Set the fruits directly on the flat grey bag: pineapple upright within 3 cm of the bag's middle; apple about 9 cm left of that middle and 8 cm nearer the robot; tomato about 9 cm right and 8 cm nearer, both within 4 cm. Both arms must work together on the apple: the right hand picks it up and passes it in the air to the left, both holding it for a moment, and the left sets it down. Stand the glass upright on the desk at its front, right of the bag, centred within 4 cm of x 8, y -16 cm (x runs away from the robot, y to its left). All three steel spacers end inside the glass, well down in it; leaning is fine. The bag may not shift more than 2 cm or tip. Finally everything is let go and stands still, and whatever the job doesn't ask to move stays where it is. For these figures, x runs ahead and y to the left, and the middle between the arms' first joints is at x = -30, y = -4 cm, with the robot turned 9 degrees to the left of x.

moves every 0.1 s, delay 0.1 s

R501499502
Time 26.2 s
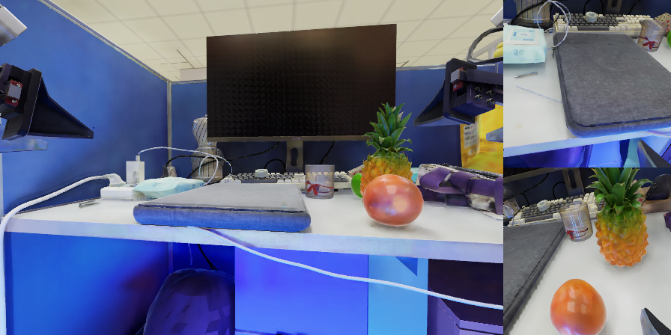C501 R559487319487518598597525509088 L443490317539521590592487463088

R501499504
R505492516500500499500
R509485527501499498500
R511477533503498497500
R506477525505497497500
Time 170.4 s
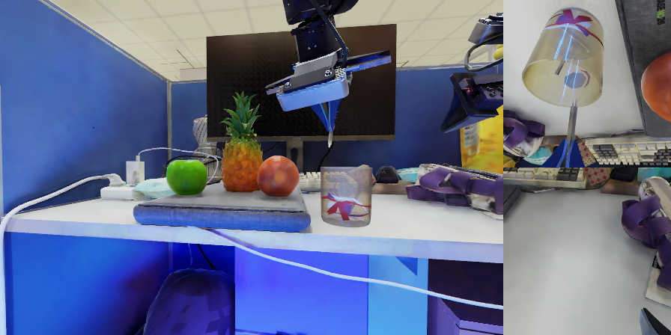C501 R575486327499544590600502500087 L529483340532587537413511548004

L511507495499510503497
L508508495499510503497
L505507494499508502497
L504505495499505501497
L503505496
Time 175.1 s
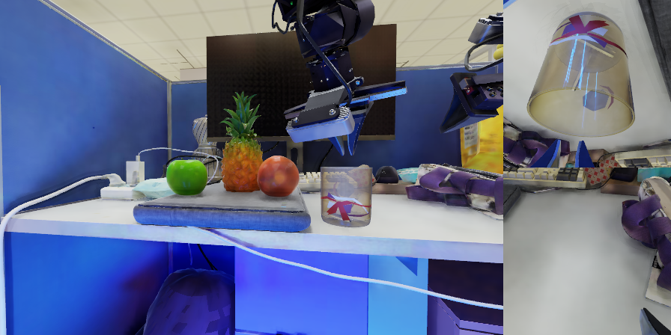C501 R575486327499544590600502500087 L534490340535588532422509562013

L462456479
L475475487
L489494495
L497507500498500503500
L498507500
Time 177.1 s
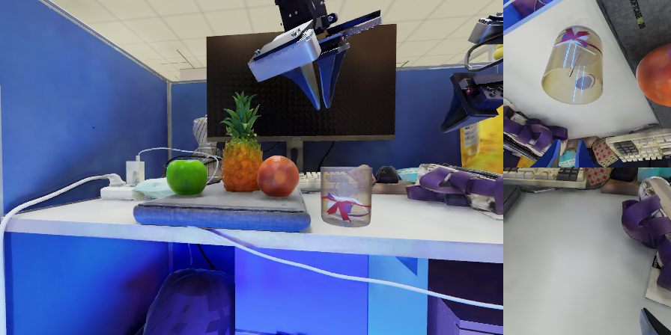C501 R575486327499544590600502500087 L524476333534589531422508561013

hold
hold
hold
hold
hold
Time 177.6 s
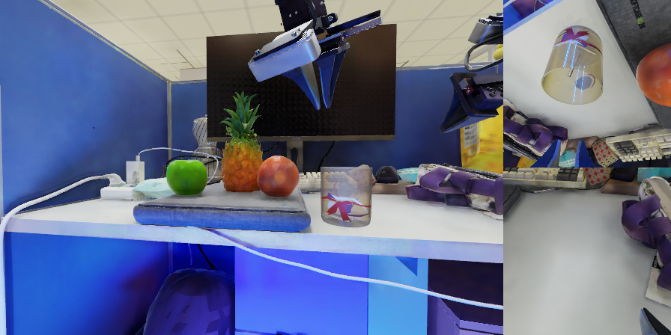C501 R575486327499544590600502500087 L524476333534589531422508561013

done
